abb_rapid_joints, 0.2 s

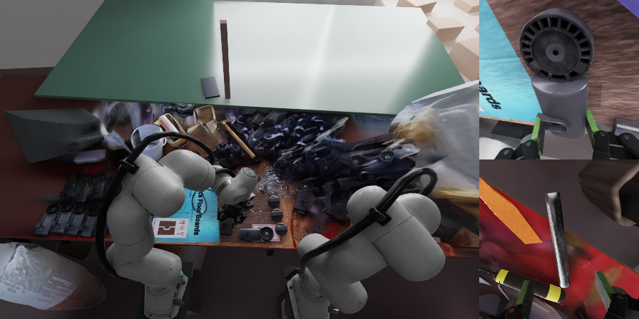R joints -56 -4 -2 -162 -2 158 86, 197 -625 81, 0 -1 -100, -62 78 -1, 81. L joints -11 18 -31 -140 10 129 -51, 252 60 39, -34 29 -89, -4 -95 -30, 55. Camera -175 -25 1260, 55 3 -83, 4 -100 -1
T_ROB_R: MoveAbsJ [-55.7,-3.5,-2.5,-161.6,-1.7,158.3,85.9], vmax, fine, tool0;
T_ROB_R: g_MoveTo 81.0;
T_ROB_L: MoveAbsJ [-11.2,17.8,-31.1,-140.5,10.1,128.5,-51.1], vmax, fine, tool0;
T_ROB_L: g_MoveTo 55.5;

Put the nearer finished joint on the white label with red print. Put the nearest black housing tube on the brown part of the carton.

T_ROB_R: MoveAbsJ [-55.6,-1.9,-2.6,-161.2,-1.1,159.2,85.0], vmax, fine, tool0;
T_ROB_R: g_MoveTo 42.3;
T_ROB_L: MoveAbsJ [-11.1,17.8,-31.1,-140.5,9.9,128.5,-51.3], vmax, fine, tool0;
T_ROB_L: g_MoveTo 76.2;
